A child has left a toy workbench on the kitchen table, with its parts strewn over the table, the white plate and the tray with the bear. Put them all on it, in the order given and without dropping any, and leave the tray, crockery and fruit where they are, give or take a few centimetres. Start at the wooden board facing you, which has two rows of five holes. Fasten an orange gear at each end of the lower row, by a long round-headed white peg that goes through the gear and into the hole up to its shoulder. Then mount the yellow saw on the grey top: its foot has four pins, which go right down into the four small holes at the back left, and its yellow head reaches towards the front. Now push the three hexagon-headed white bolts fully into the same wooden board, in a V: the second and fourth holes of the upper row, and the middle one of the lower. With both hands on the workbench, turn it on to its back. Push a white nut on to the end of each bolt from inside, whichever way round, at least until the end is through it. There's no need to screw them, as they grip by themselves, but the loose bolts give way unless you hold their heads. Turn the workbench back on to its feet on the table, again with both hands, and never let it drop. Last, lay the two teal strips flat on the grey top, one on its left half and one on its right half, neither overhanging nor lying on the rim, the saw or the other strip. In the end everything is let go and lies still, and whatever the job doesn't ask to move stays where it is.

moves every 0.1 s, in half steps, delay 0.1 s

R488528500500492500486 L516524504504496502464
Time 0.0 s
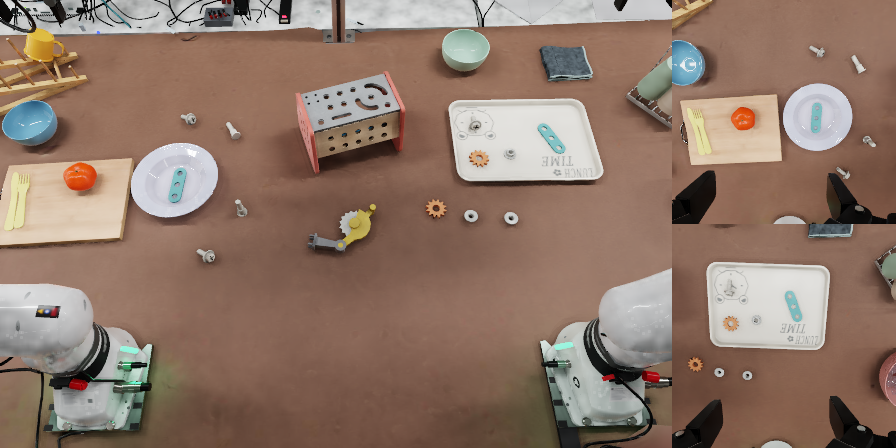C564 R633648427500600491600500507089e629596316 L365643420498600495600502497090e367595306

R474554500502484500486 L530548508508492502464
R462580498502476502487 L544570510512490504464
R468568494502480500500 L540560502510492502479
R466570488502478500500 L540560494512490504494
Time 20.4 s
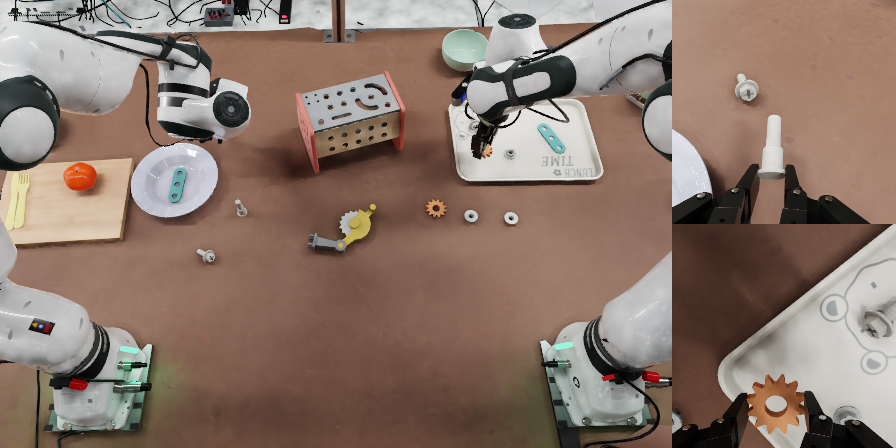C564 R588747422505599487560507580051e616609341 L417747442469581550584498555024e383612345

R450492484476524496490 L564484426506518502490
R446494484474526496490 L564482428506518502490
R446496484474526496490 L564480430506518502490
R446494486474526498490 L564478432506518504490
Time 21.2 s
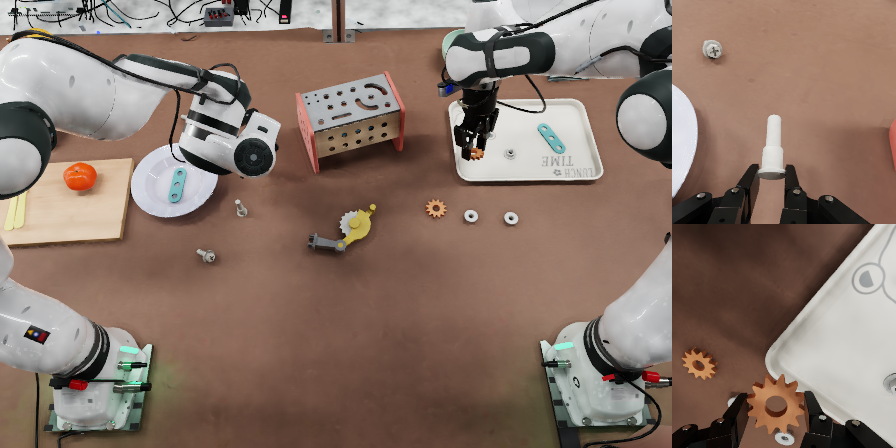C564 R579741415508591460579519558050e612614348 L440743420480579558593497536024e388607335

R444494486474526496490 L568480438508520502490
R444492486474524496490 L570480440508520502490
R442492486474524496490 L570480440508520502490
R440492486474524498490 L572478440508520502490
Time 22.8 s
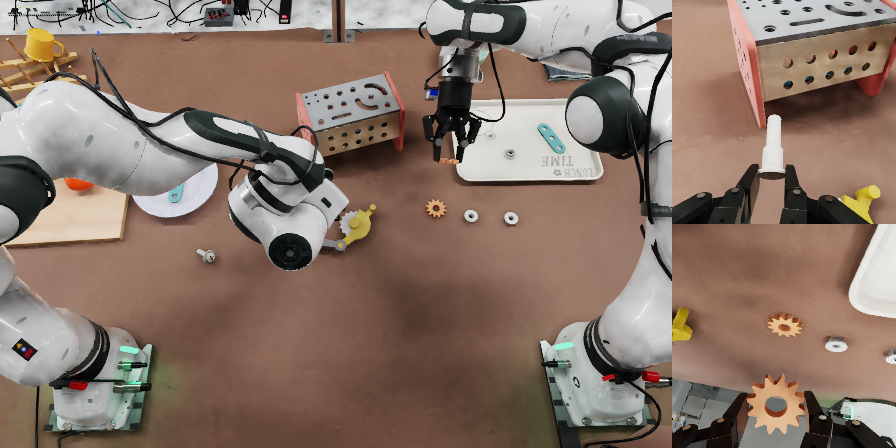C564 R561731403492561421598519505050e607633363 L485733386509570571600496491024e397604323

R446488486472528498490 L606492467506528504490
R446488486472528498490 L608496467506528504490
R446488486474528498490 L610498471506528504490
R446486486474528498490 L612500471506530506490
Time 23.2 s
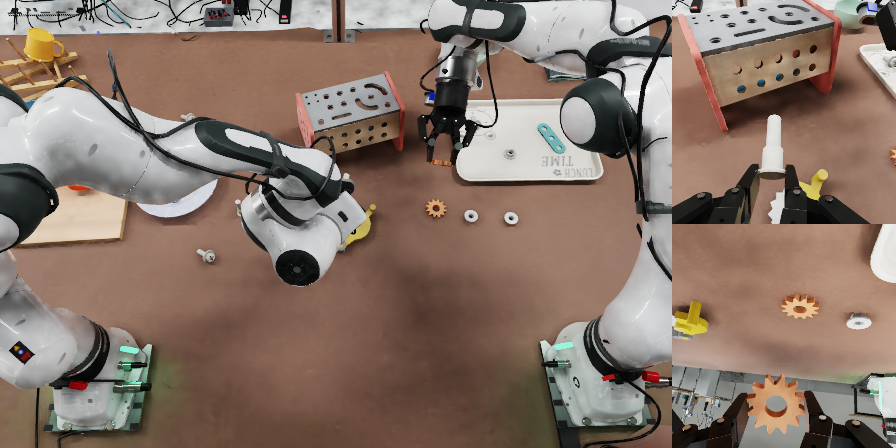C564 R556729400484551415598515491050e607637365 L498728380519566572597496478024e399605321

R446486486474526498490 L612500473506530506490
R446484484472526498490 L616500475506530506490
R448486484472528498490 L616500477506532504490
R448486484472528498490 L618500479506532504490
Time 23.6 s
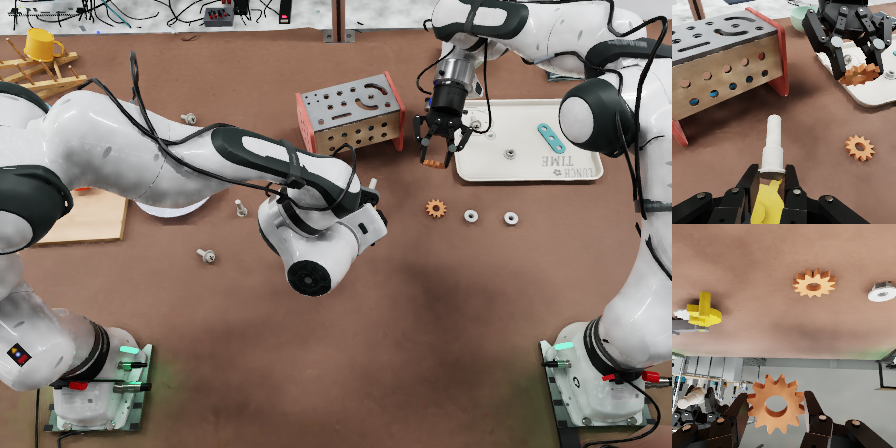C564 R550726397475540412597508476050e608639367 L513725374531563571592498462024e403607323

R458492488480522500490 L590508484502524504490
R454488482476526498490 L562514492500514504490
R448482476470530496490 L538518498498508504490
R442480468466534494490 L528518500498506502490
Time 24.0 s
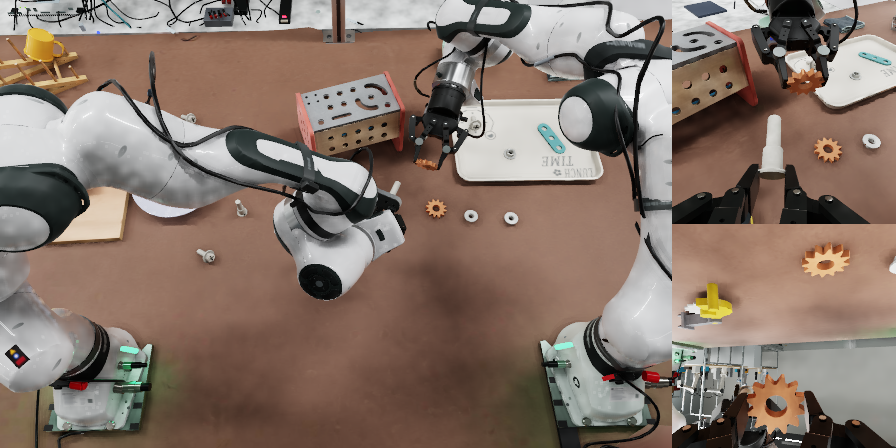C564 R546724396468532411594503467050e609640368 L522723372537561570588500453024e406610324

R446482466468532494490 L524516500498506502490
R454486468476526496490 L524516500
R462492470484520498490 L520516500
R466494474492516500490 L516514500
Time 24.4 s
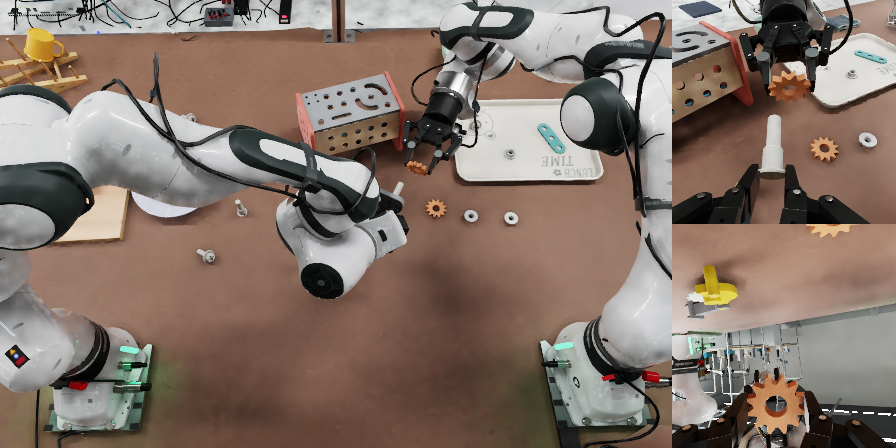C564 R540722392458519411589493456050e609640368 L524724372538562569587500451024e407611325

R468496476498514500490 L510508500
R468498478500512500490 L504502502
R468500478500512500490 L498498502
R468502478500512500490 L496494500
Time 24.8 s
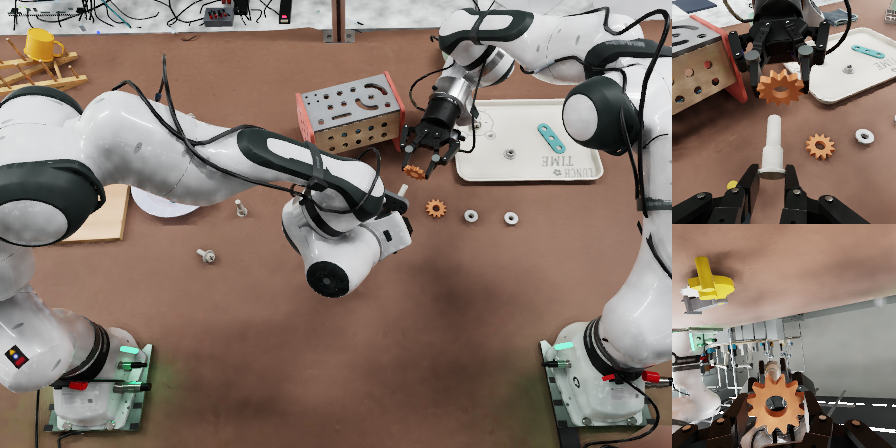C564 R539721389456517412589491455050e609639367 L526726372538563568587500451024e409613327

R470504480500512500490 L496494500
R474504484500512500490 L496494500
R476504488502510500490 L494494500
R478504492502510500490 L494494500
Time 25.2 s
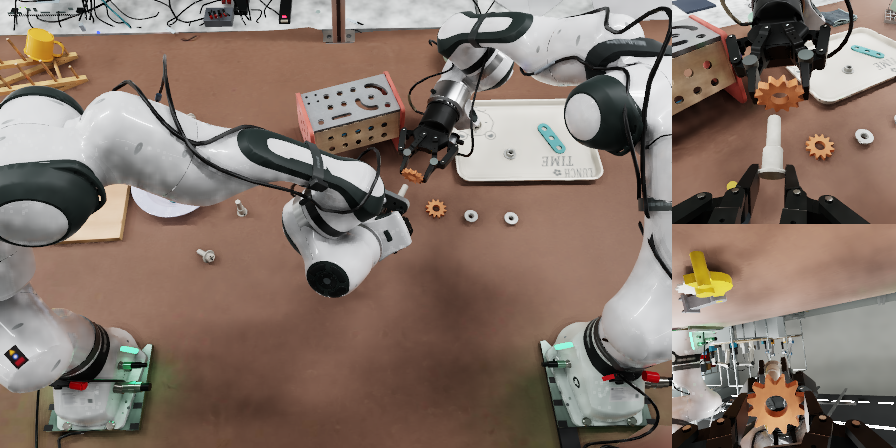C564 R537721387456516412588491454050e609637367 L527726372538563568587500450024e409613327

R478502494502510500490 L494494500
R478504496502510500490 L494494500
R478504496502510500490 L494494500
R482504494502508500490 L494496500
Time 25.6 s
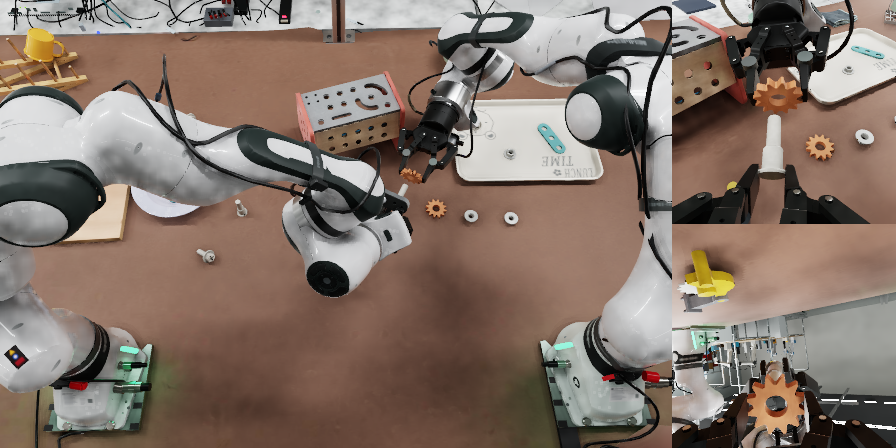C564 R536721387454516413587491452050e609637366 L527726372538562568587500451024e409613327

R488502494 L494498498
R494500496 L494500498
L494502498
L494502498
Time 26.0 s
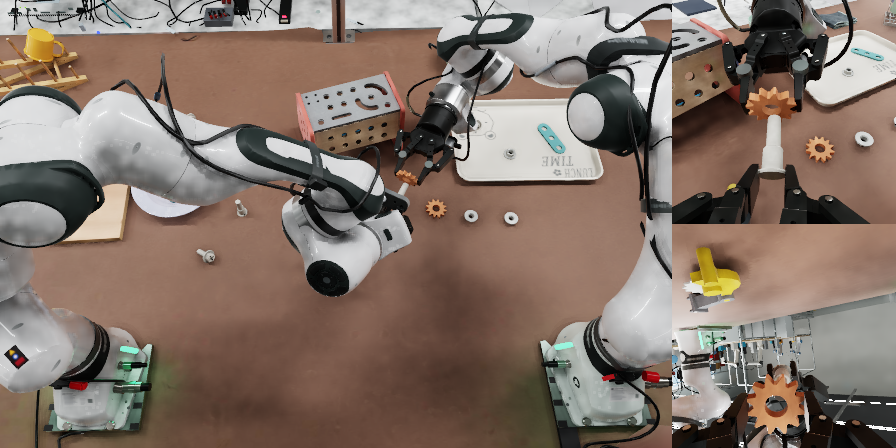C564 R534721386452516414586491450050e609635365 L527725372539562568587500450024e409612326

R504502504 L494502498
R502504502
hold
hold
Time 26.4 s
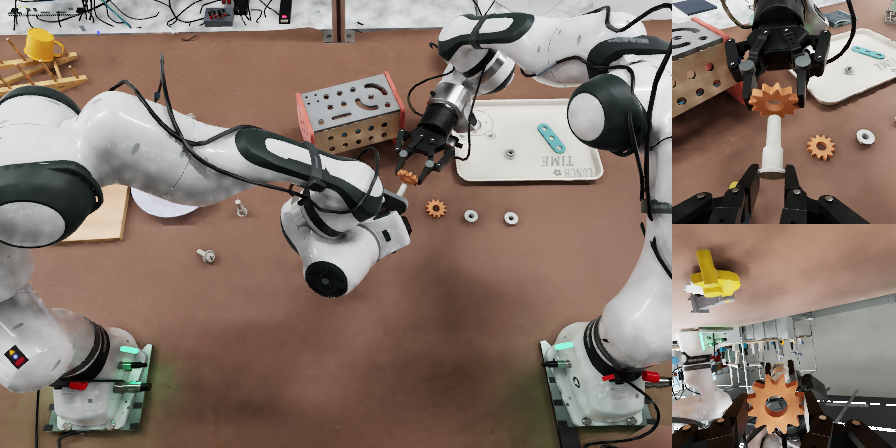C564 R535721386451517414586490449050e609635365 L526726372538562568587501450024e409612326

hold
hold
hold
hold
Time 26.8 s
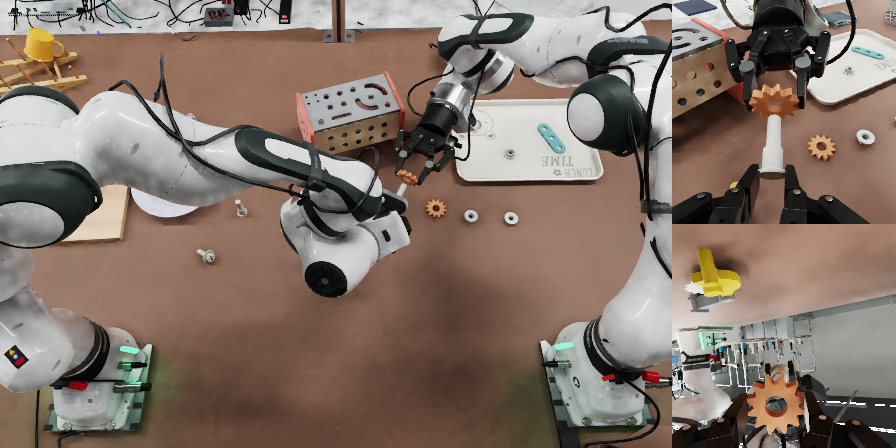C564 R534721386452517414586491450050e609635365 L526725372538562568587501450024e408612326

hold
R498504496498496500490
R494506490498494500490
R494506490498494500490
R496504494
R496504492
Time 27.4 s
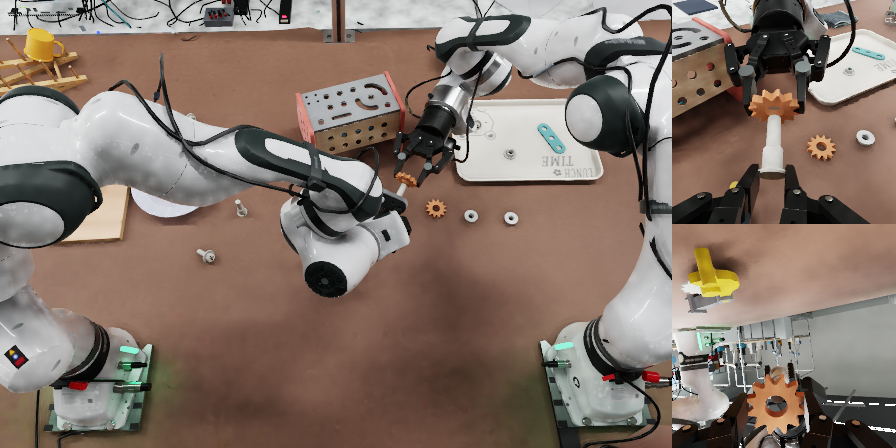C564 R534722385452517414587491451050e608635365 L526725372538562568587501451024e408612326

R496504488
R494504484
R492504482
R492504482
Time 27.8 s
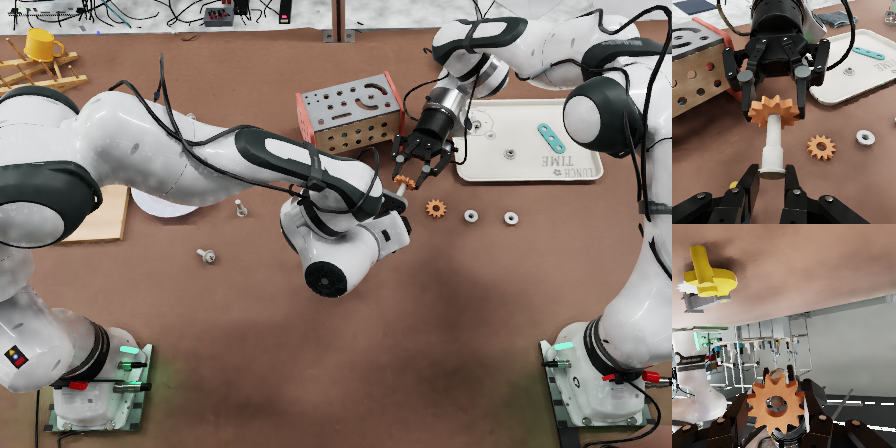C564 R533722384453516413587491452050e607635365 L526725372538562568587501451024e408612326

R490502482
R488502482
R488500484
R492498488
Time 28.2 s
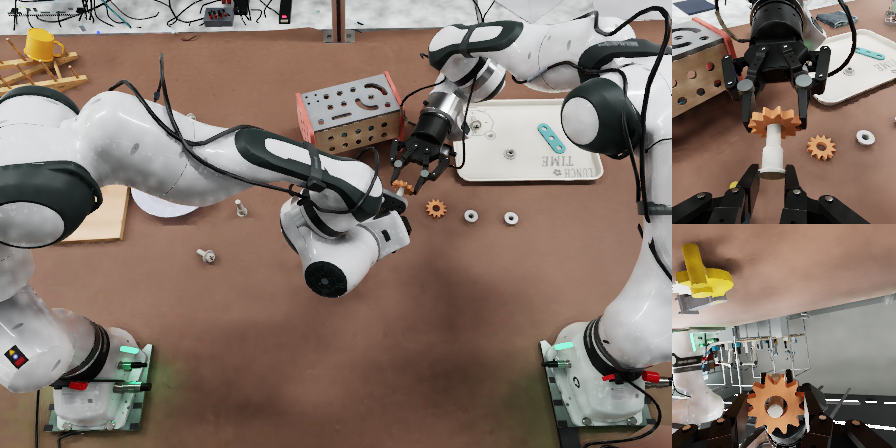C564 R532723381454515412588491453050e606635364 L526725372538562568587501451024e408612326

R494496492
R496494494
R498494496
R498494496
R498494496
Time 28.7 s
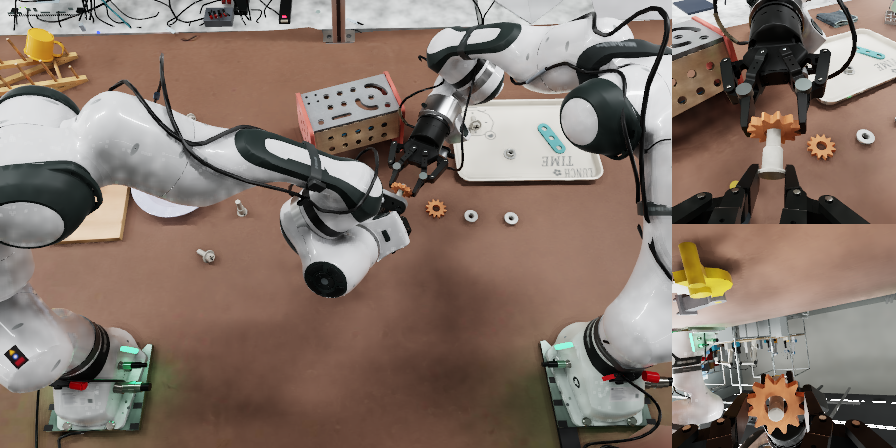C564 R531724380454516412588491453050e606635364 L526726372538562568587501451024e408612326

R500494498
R502494500
R502496502
R504498502
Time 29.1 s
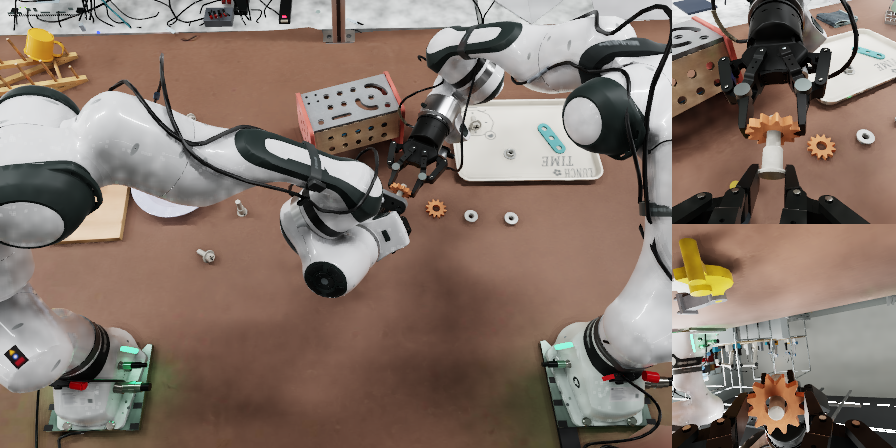C564 R531723379454517413587491452050e606634363 L526726372538562568587501451024e408612326

hold
hold
hold
hold
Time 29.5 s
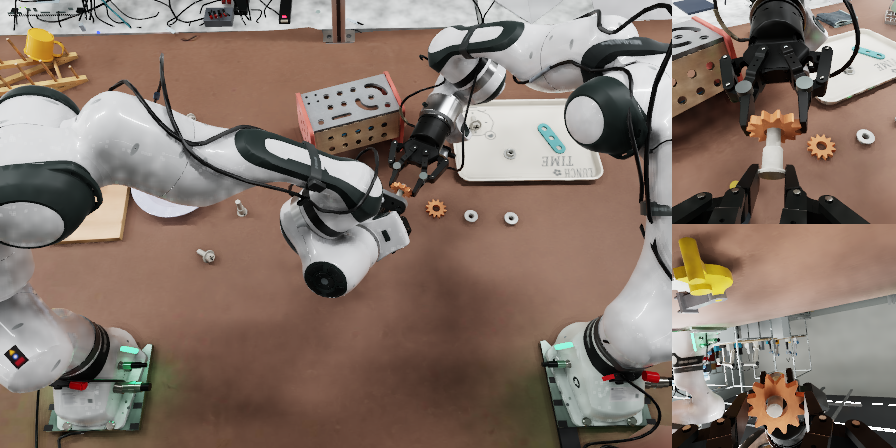C564 R531723380453516413587491452050e607633363 L526726372538562568587501451024e408612326

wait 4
R496504498498486498490
R492506494498472496490
R490506492496460494490
R488510496494454492490
R488512496494464492490
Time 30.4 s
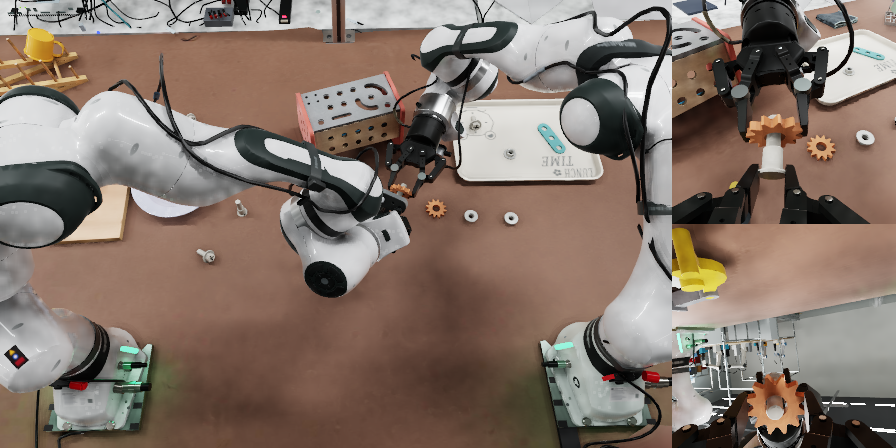C564 R530722378462516409591491460050e605636364 L526725372539562568587500451024e408612326

R490514498496476494490
R494512498496486496490
R498508498498490496490 L502504496
R502506498500492494490 L502504496
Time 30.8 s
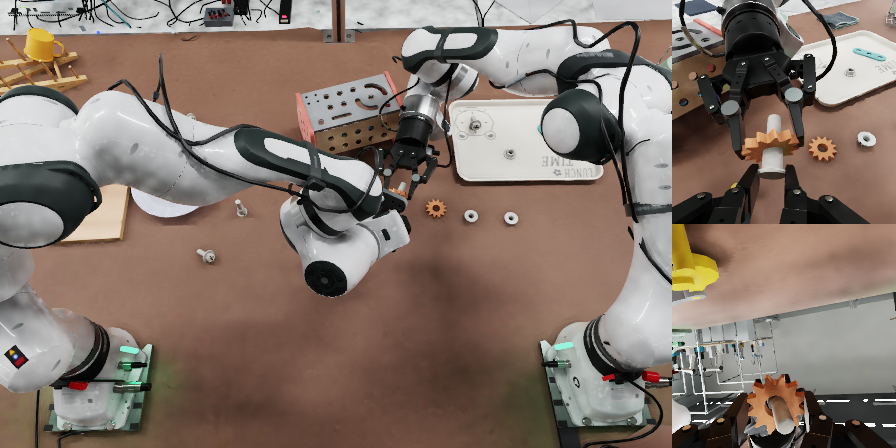C564 R528723376471515405595489470050e601642366 L526725372538562569587501451024e408612326

R504506496500492494490 L502502496
R508506494500492494490 L502502496
R510506494500492494490 L502502496
R512506492500494494490 L502502496
R512506490500494496490 L502502496
R512506488500498496490 L502502496
R510506488500502496490 L502502498
R506506488502508498490
R502504490502516500490
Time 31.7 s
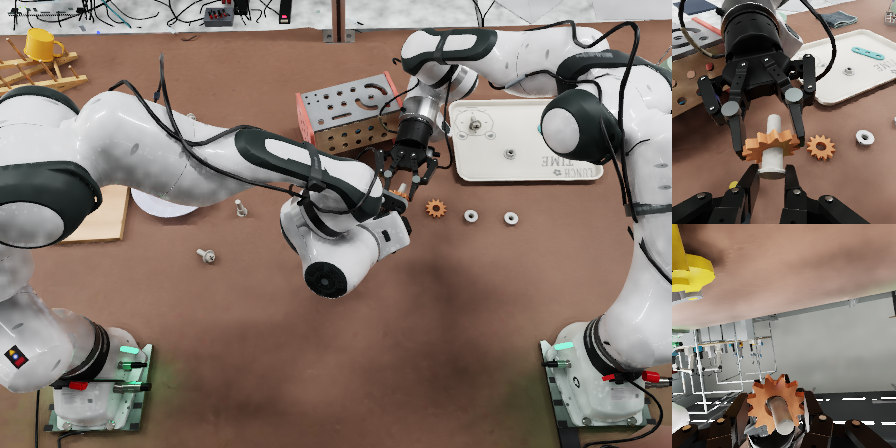C564 R529724375472514405595489470050e601642366 L526725372538562568587500451024e408612326

R498502492504530502490
R494500494504540504490 L500496504
R496500494504534504490 L502496504
R496500494504524502490 L502496502
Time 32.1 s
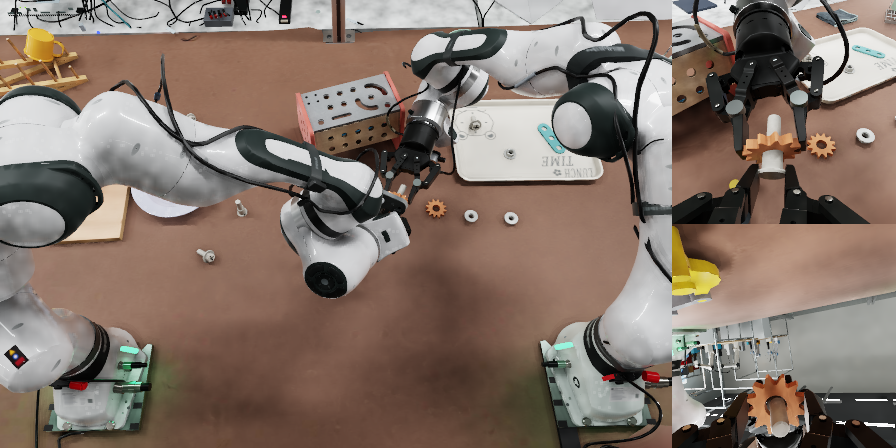C564 R528725375461515409591490459050e604637365 L526726372538563568587501451024e409612326

R498498494504512502490 L502496502
R496500496504506502490 L502496502
R496500498
hold
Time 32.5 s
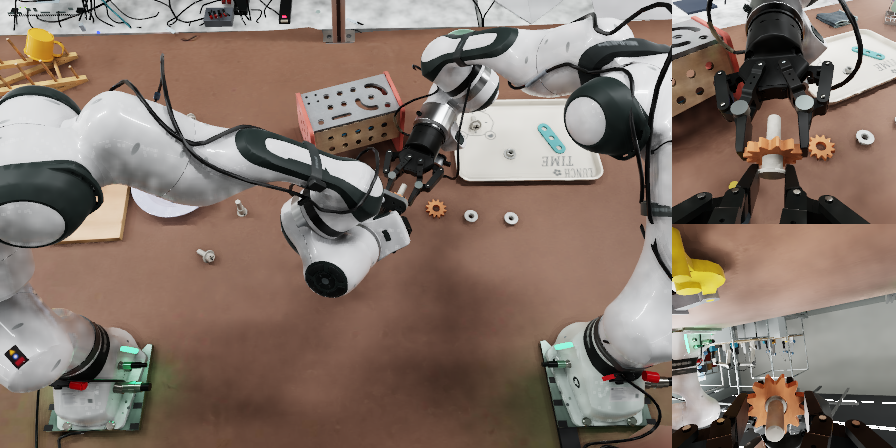C564 R528724374455516412588491453050e606633363 L526726372538562568587500451024e409612326

hold
hold
hold
hold
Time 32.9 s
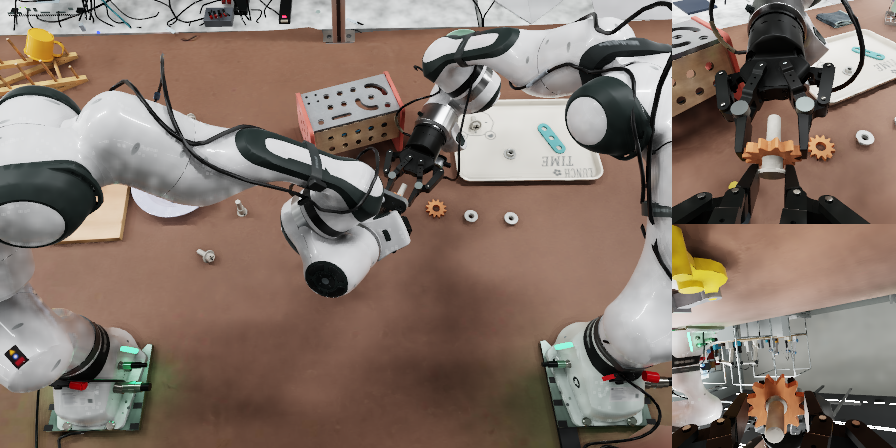C564 R528724374453515413587492452050e606632362 L526726372538562568587500451024e409612326

hold
hold
hold
hold
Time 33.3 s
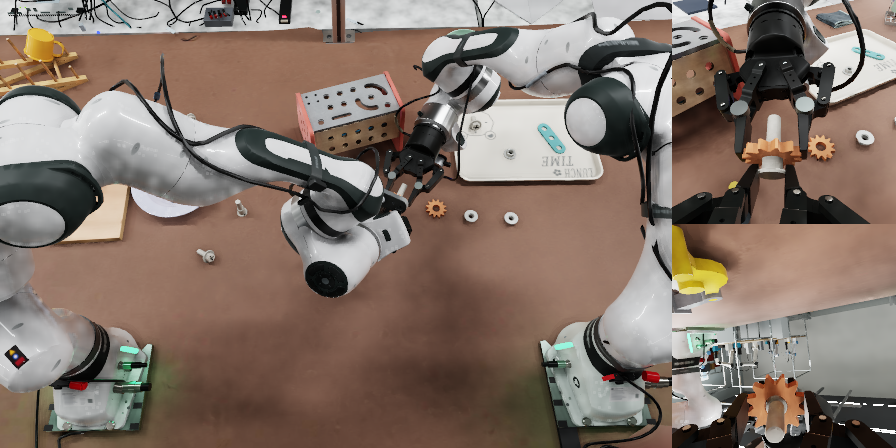C564 R528724374454516413587492452050e605632362 L526726372538562568587500451024e409612326

hold
R500500500498500500522
R500500500498500500522
R500500500498500500522
R500500500498500500516
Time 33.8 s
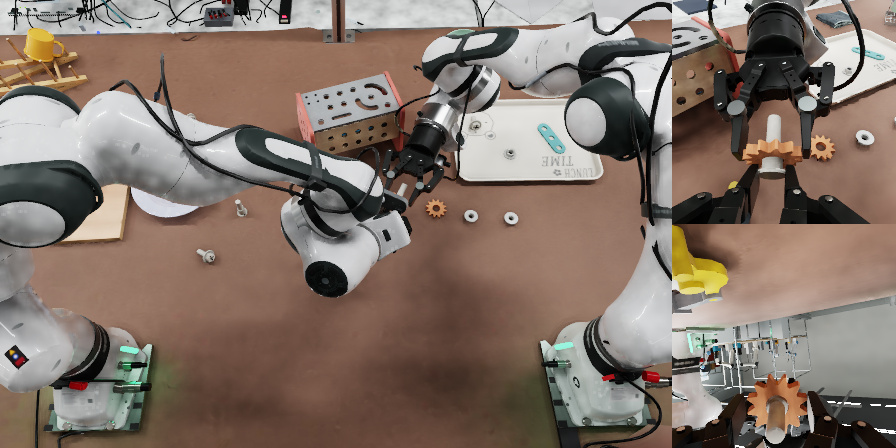C564 R528724374454516413587492452062e605632362 L526725372538562568587500451024e409612326

hold
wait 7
R512494524
R524488546
R536484568
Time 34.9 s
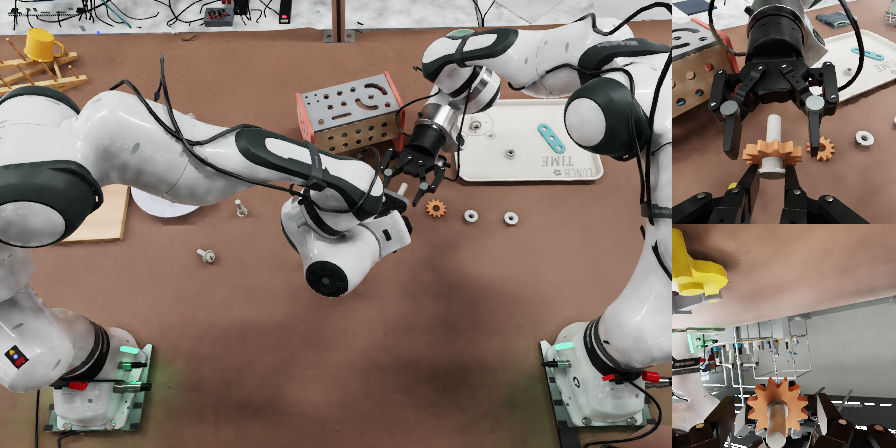C564 R528725375453516413587491452072e606632362 L526725372539562568587500451024e409612326

R544482584
R540488576 L476512518498490500490
R536494562 L456522538494480500490
R528500544500494496500 L440530552492474500490
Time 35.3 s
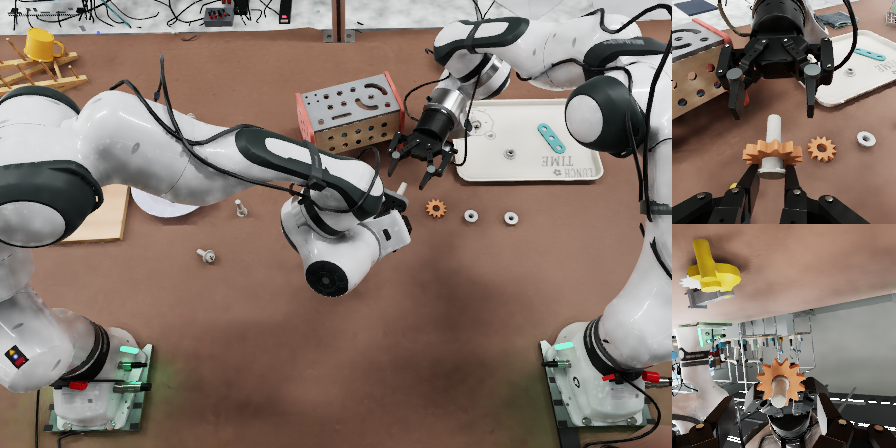C564 R533721384451515414586493449072e608635364 L525726373537562569588501452024e408612327

R522504526500492496500 L430536560488470498490
R518506514502492494500 L426538564486468496490
R516506508502492494500 L426538562486466496490
R516504506502492494500 L426538560486466496490
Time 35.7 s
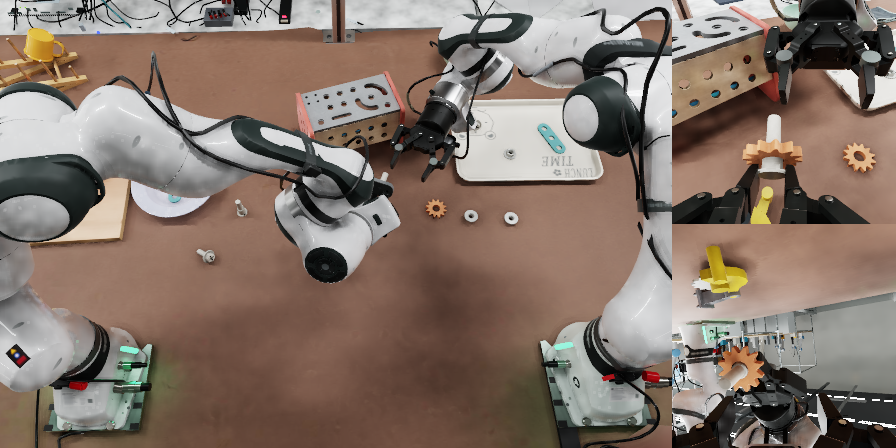C564 R534721388450514414586493449072e609637366 L516730382528564571593500463024e407612328

R516504504502492494500 L428538558488466496490
R516504504502492494500 L432540556488466496490
R512504504502494496500 L434542554488468496490
R506502504 L442542548488470494490
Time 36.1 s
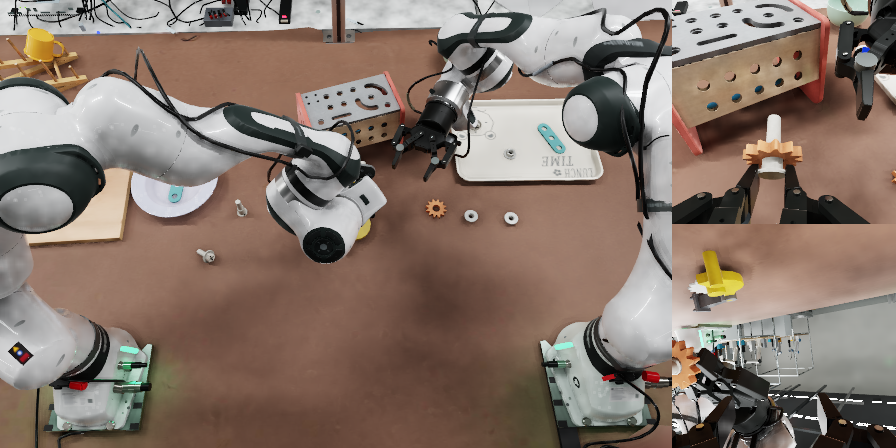C564 R535721388453516413587491451072e609638366 L506733392518567572597498478024e406613331

L448538542488474494490
L458534534490476496490
L470528524490482496490
L480524520492486496490
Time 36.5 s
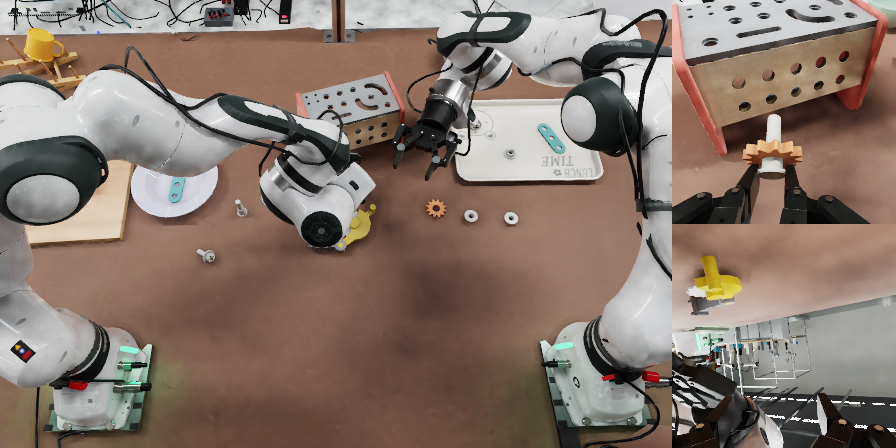C564 R536722389454517413587491452072e608638367 L498737399510569571599497488024e405613333

L488520520494490496490
L492520518494492496490
L494520518494492496490
L496520518494492494490
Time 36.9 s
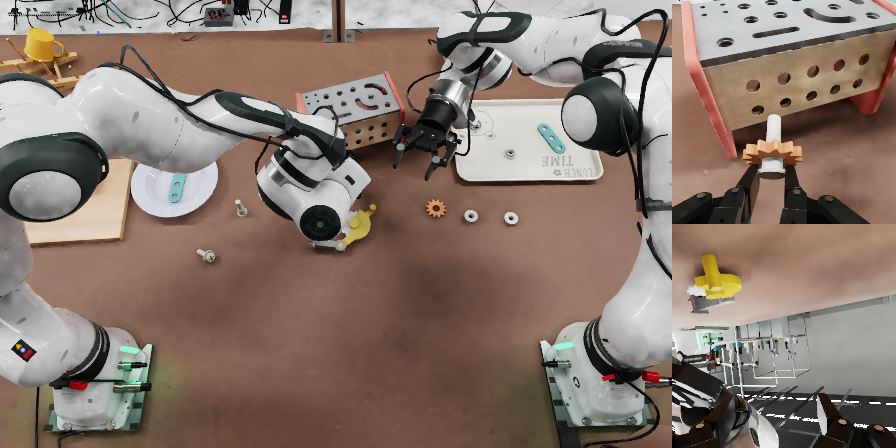C564 R536722389454516413587491452072e609639367 L495738402508570571600498491024e404614334

L498520520494494494490
L500520520494494494490
L504518516494494494490
L508516512494496494490
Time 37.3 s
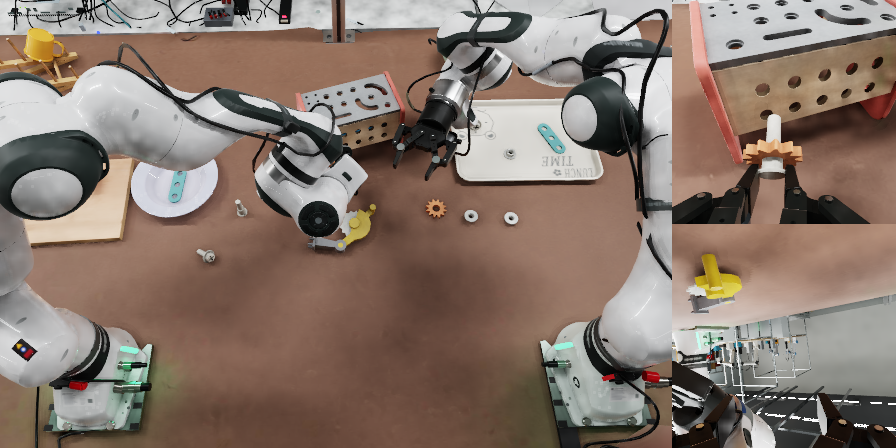C564 R536722389454516413587491452072e609639367 L493739404506570571600498493024e404614335

L512516508494496494490
L514514506494498494490
L514516506494498494490
L514516504494498494490
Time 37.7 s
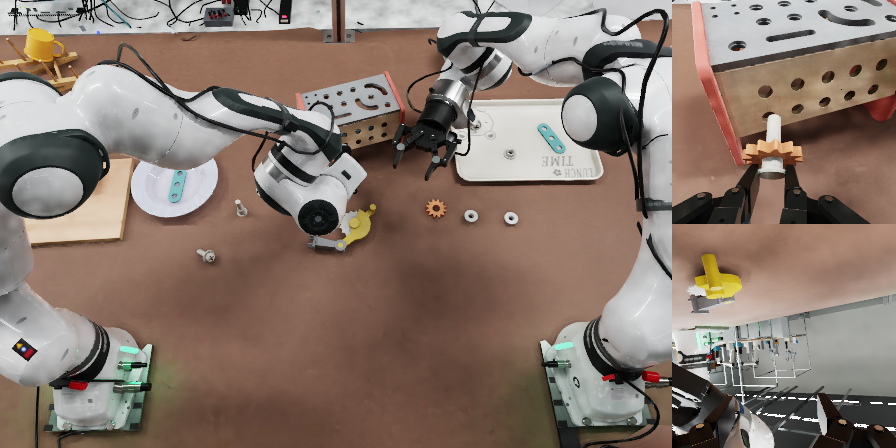C564 R536722389454516413587491452072e609639367 L493739405506570571600498494024e404614335

L510514504494498494490
L508512504496498496490
L504506502
hold
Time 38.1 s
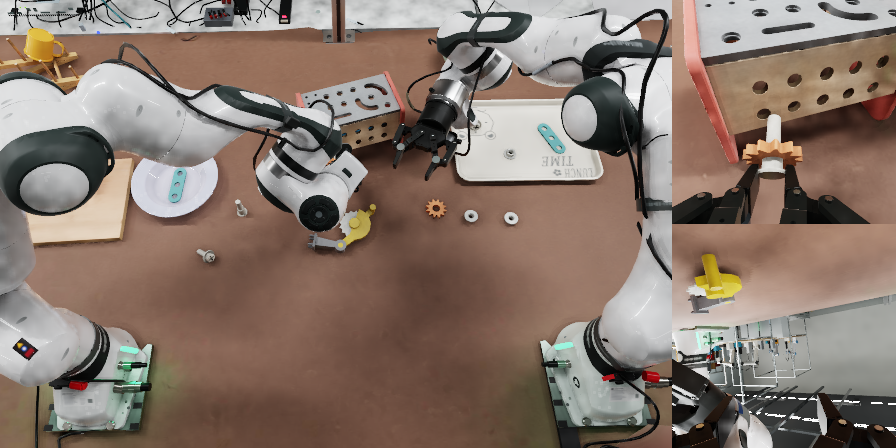C564 R536722389454516413587491452072e609639367 L494741406507571570600495495024e404615337

L502496496
L500494496
L500494496
L498496498
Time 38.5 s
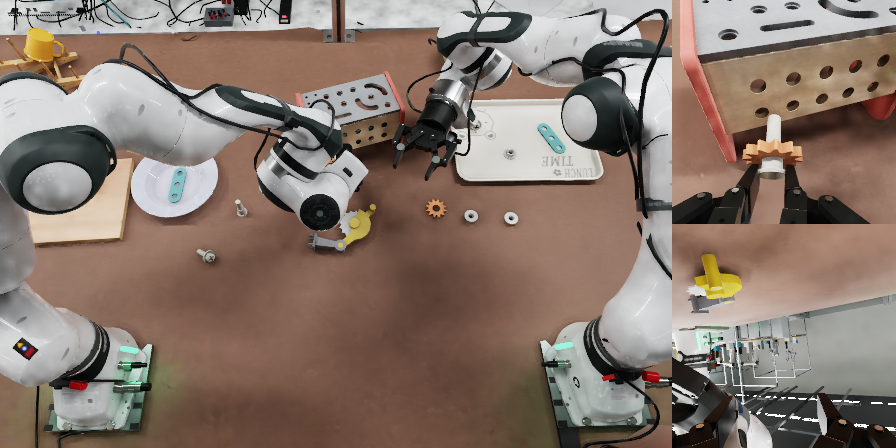C564 R536722389454516413587491452072e609638367 L494741406507572569600495495024e405616337

L498496498
L496496500
L496496500
L496496500
L496496500
L496496500
L496496500
L496496500
L496496500
L496496500
L496496500
L496498498
L496500498
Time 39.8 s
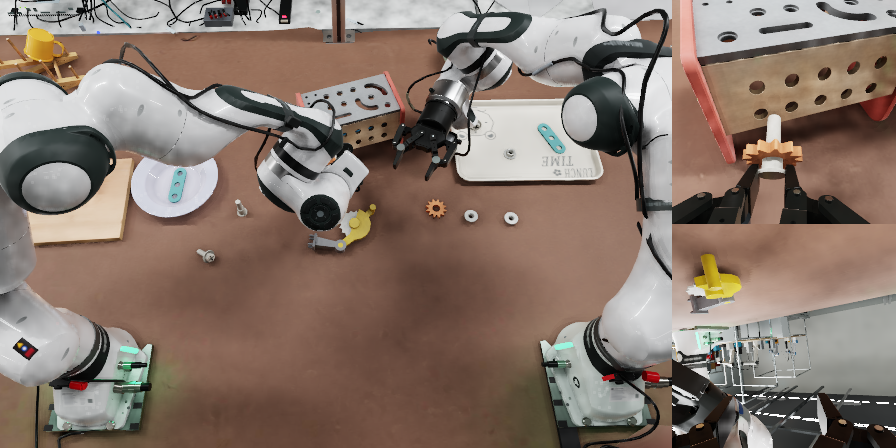C564 R536722389454516413587491452072e609638367 L495741406507571570600495495024e405616337

L496500498
L496502498
L496502498
hold
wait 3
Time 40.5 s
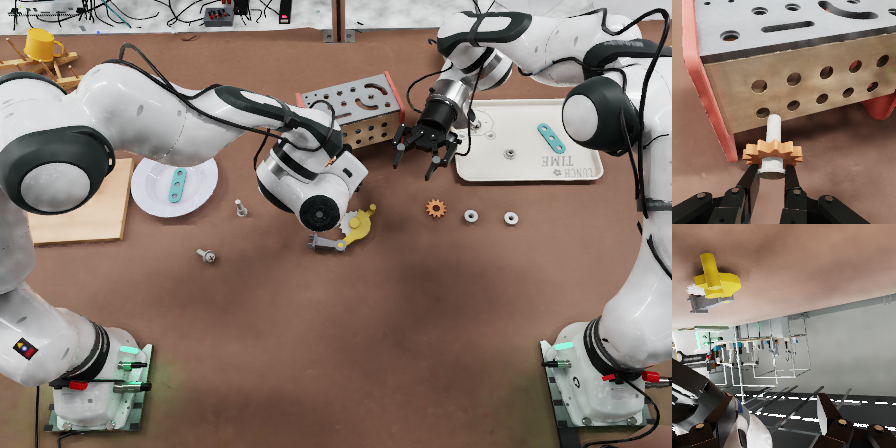C564 R536722389454516413587491452072e609638367 L494741405507571570600495495024e404616337

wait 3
L500500504
L500500508498500500490
L502502512496500500490
L502502514
L506502514494500500490
L508504514492502498490
L510504510492502500490
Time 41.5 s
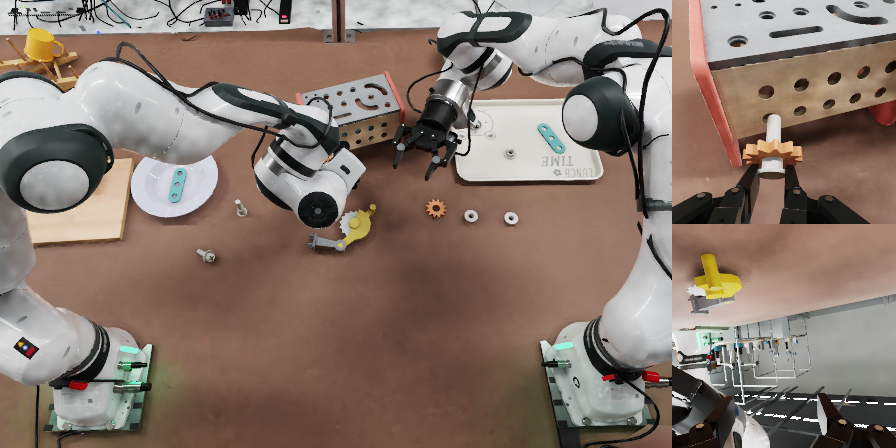C564 R536722389454516413587491452072e609638367 L493741407506572569600495496024e404615338

L508504508494502500490
L508504504
L508506502
L506506502
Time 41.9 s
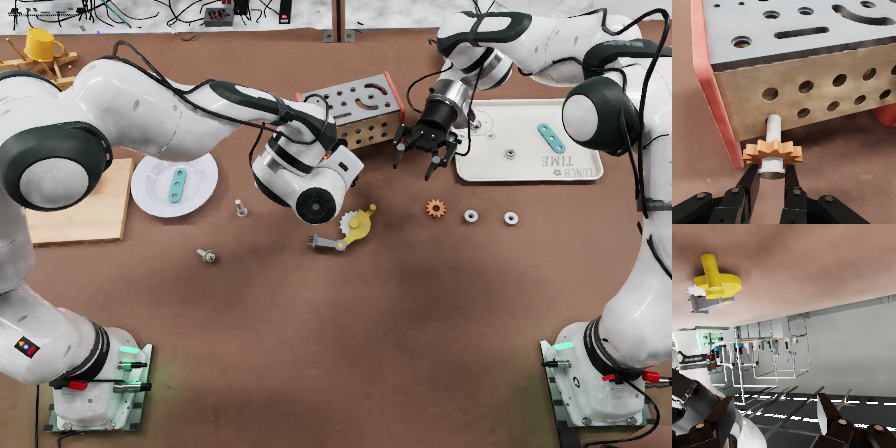C564 R536722389454516413587491452072e609638367 L492741408506572569600494497024e403615338

L504508502
L500508502
L498510502
L496510502
L494510502
L498508504494502500490
L498506504492500502490
L498504506490498502490
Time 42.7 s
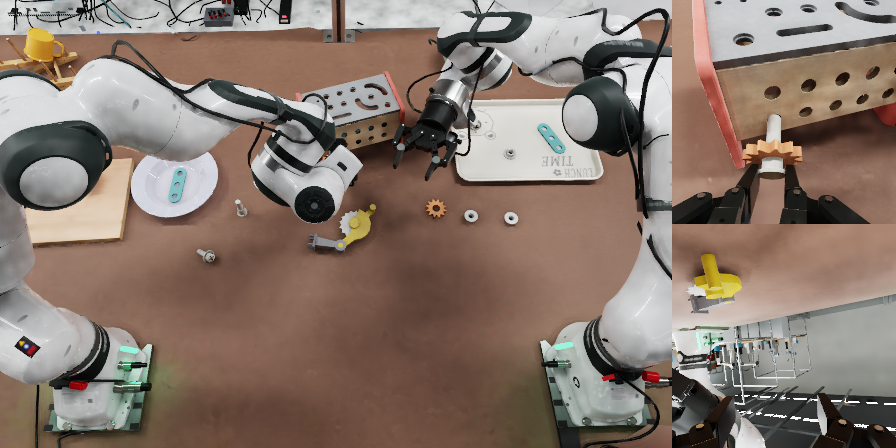C564 R536722389454516413587491452072e609638367 L491742408507573568600494497024e403615338

L500502506488496502490
L504502508486494502490
L506502510486494502490
L510502510486494502490
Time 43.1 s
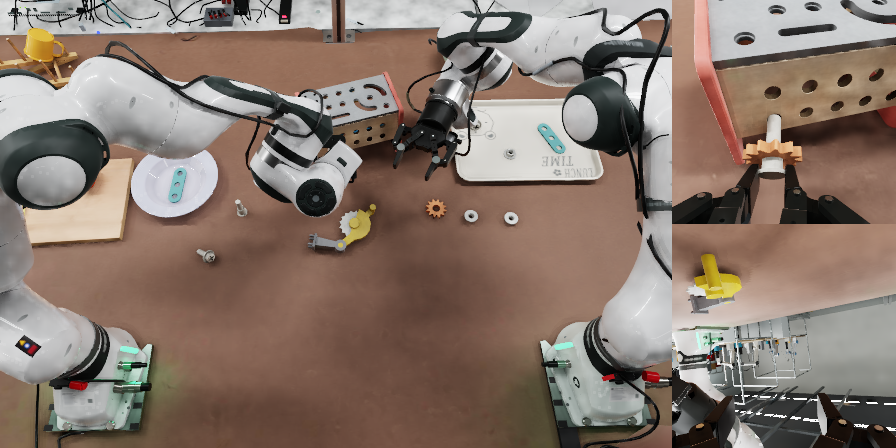C564 R536722389454516413587491452072e609638367 L490741408504576565600494500024e402615338

L510502512486494502490
L510504512488496502490
L510506512492498502490
L510508512
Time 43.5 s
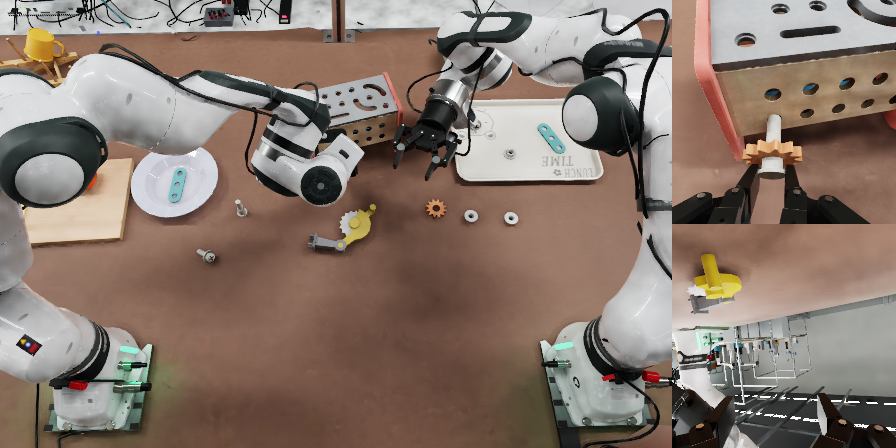C564 R536722389454516413587491452072e609638367 L490740408502579562600495503024e402615339

L510508510
L510508510
L510508510
L510508510
